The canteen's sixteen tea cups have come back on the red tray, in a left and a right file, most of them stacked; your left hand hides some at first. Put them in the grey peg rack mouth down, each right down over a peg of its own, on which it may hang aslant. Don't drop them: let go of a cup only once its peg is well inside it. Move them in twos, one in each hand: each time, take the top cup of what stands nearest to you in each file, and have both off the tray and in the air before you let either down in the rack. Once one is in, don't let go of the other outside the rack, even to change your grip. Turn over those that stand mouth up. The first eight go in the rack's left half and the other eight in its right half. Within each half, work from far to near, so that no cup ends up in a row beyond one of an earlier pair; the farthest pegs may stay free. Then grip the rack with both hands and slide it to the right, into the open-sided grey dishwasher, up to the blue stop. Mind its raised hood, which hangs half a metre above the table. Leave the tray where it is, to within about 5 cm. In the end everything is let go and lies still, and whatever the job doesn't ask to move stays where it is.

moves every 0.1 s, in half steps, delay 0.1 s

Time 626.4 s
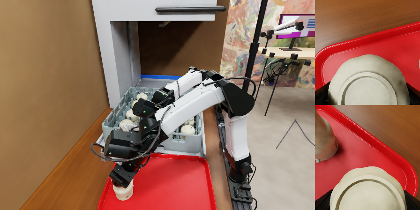C529 R471630383447578466448501585065 L463628351452585520539500592067

R500378498487498517490 L500376498497494531490
R510360518487496515490 L506370519497496531490
R521350538489494515490 L517380539496500528490
R538360570493488508490 L530402573498506519490
R543380595498486502490 L542418591497510515490
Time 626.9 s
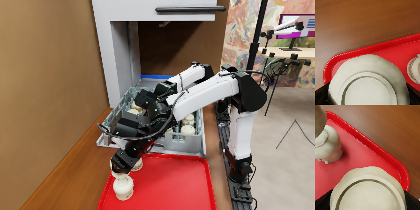C529 R474617387446575463446503584065 L465611357442580519539507592067

R553410620502484498490 L555436611498512509490
R561428628503482495490 L566450623499514504490
R575442637503480495490 L572464634498518502490
R580444640500480498490 L575470639498520500490
R585450647498480500490 L581476646498520500490
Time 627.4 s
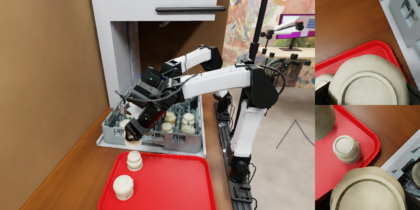C529 R485609415454581463442504581065 L476603386447580527555508583067

R588454651497480503490 L581480648500520500490
R590466652495482505490 L582484650502520502490
R590474650493484508490 L581488648502520502490
R591484646494488511490 L575490649505518503490
R588490641493490514490 L570494653505516505490
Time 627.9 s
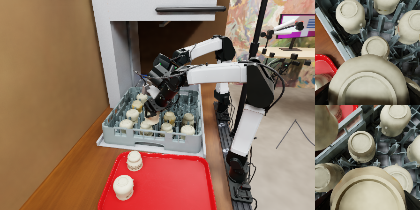C529 R500605451455581462441506581065 L495604422458582538574506567067

R586494633494494518490 L560496653507512505490
R581498628494496522490 L555492650510510506490
R576502614497498523490 L547490641514506507490
R568502606498500527490 L546492635516504507490
R556504590502498528490 L540496618515502505490
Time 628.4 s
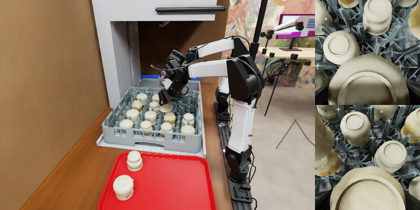C529 R515608483445576466450503586065 L510610455465582546583505555067

R550506581504498528490 L536498609515500503490
R541510559506496525490 L525494587515496503490
R534512546507494523490 L518492574515496503490
R522502516504490518490 L505482544513494503490
R514496497503490512490 L495474524511494506490
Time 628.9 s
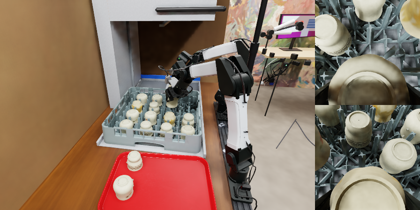C529 R523612500435571472455494589065 L518616472469581550585501552067

R507490486500490510490 L488468511510494506490
R505490487500492510490 L488466509510494506490
R505492487500494508490 L488466509510494506490
R506492489500494508490 L490468508508496507490
R504492491499496506490 L491472506508496507490
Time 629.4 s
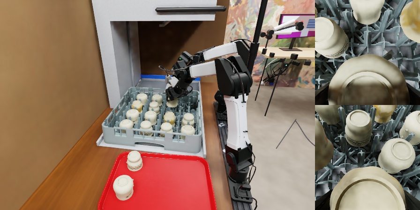C529 R523611499434569471453492588065 L517614473467580551584501554067

R503496493 L495478503505498505490
L498484500
L500486500
L502486500
L502488500
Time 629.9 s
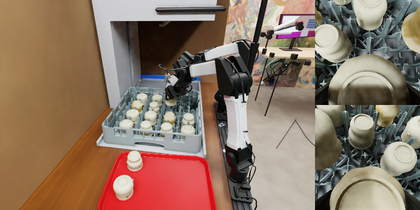C529 R523611498433568470452491587065 L517613474465578551584502555067

L502490500
L502490500
L502490500
L500490500
L500492500
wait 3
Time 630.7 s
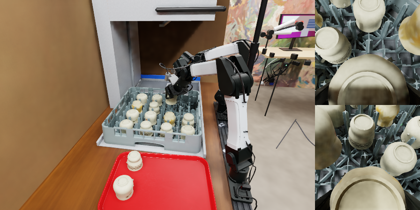C529 R523611498433568470452491587065 L517611474464577552584502555067

hold
R498516502499498494490 L502516500497500497490
R497530503498496490490 L502532500493500495490
R495560505496492482490 L505562503488500492490
R491584506495488477490 L505594505481498490490
R493584506495488479490 L503612505479498488490
R495574503496488482490 L503620505477500489490
R498552500499490488490 L500596502482500492490
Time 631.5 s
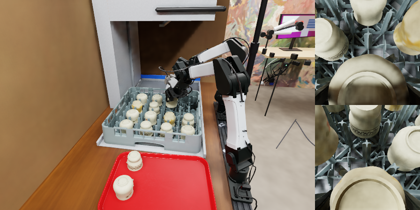C529 R522623499443574464447500585065 L517620475467582547584502555067

R500540500498492490490 L500576502486500493490
R500526498499494494490 L500558500490500494490
R500518498499496494490 L500552500491500496490
R500514498 L500548500491500496490
R500512498 L502548500491500496490
